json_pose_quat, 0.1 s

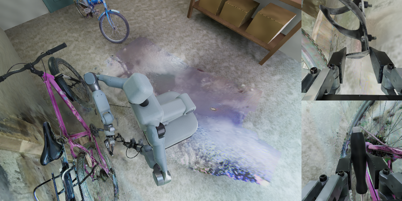R 390 154 444, 30 78 -55, 89 -2 45, 22. L 282 61 157, 63 -61 -47, -71 -21 -67, 33. Camera 146 437 1700, -20 -42 -89, -91 42 0
{"right": {"position": [0.390, 0.154, 0.444], "rotation": [0.148, -0.554, -0.684, -0.451], "gripper": 0.022}, "left": {"position": [0.282, 0.061, 0.157], "rotation": [0.025, -0.585, 0.626, -0.514], "gripper": 0.033}}

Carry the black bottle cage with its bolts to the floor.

{"right": {"position": [0.389, 0.157, 0.428], "rotation": [0.148, -0.556, -0.683, -0.451], "gripper": 0.000}, "left": {"position": [0.274, 0.078, 0.138], "rotation": [0.027, -0.590, 0.633, -0.501], "gripper": 0.021}}
